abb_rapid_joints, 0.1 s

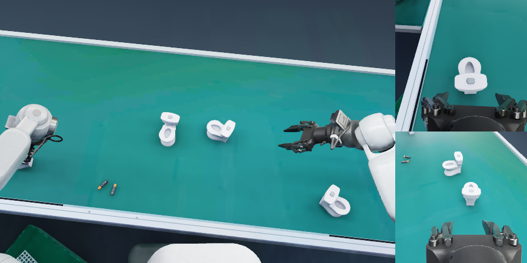R joints 40 10 -74 87 48 -24 -66, 512 -330 240, 27 58 -77, 91 -42 0, 58. L joints 146 30 -99 -77 -160 -16 -81, 520 549 127, 3 49 -87, 100 -8 -1, 89. Camera 62 -19 1262, 42 -3 -91, -2 -100 2
T_ROB_R: MoveAbsJ [40.5,9.8,-73.7,87.0,47.9,-23.8,-65.8], vmax, fine, tool0;
T_ROB_R: g_MoveTo 58.2;
T_ROB_L: MoveAbsJ [146.3,30.2,-98.7,-76.5,-159.5,-16.4,-81.2], vmax, fine, tool0;
T_ROB_L: g_MoveTo 89.0;

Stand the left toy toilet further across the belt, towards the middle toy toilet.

T_ROB_R: g_MoveTo 58.4;
T_ROB_L: MoveAbsJ [146.1,30.3,-98.8,-74.2,-159.7,-17.1,-81.7], vmax, fine, tool0;
T_ROB_L: g_MoveTo 89.4;
